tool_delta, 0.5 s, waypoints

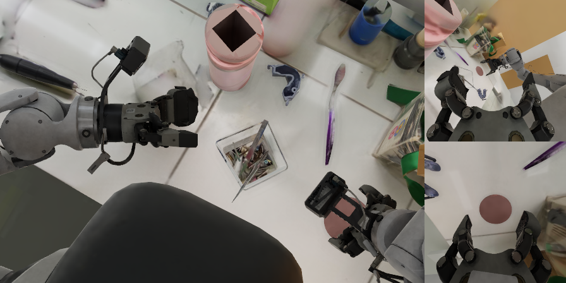R 241 1141 52, -24 95 19, 63 0 78, 100. L -17 944 186, 100 1 2, 2 -84 -53, 120. Camera 1183, 0 99 16, 100 0 0

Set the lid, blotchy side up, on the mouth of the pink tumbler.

R496504531500500500496 L500500500500500500501
